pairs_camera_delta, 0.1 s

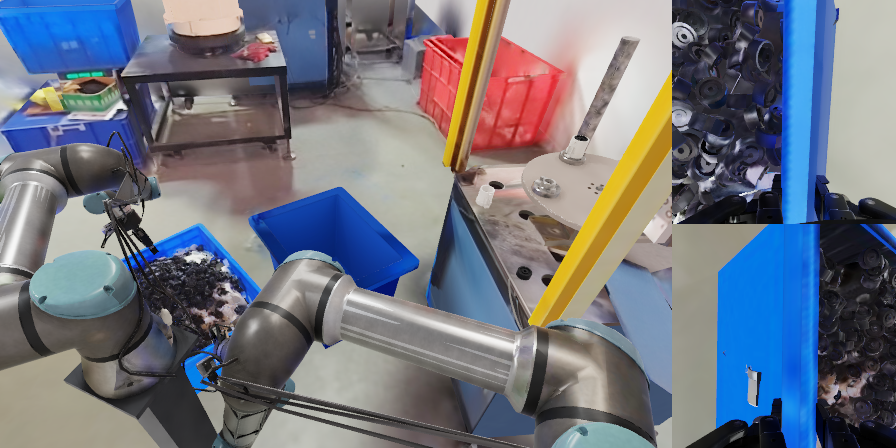R -348 362 1134, -46 18 87, -46 -89 -6, 30. L -686 97 1430, 41 78 47, -61 -15 78, 27. Camera 1236, 0 -75 -66

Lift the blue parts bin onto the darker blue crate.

R: position x=-5 y=-10 z=-8 rotation rx=+0.6 ry=-1.4 rz=+0.7 grip=-30 | L: position x=-1 y=+5 z=-9 rotation rx=-0.3 ry=-0.4 rz=-0.9 grip=-27
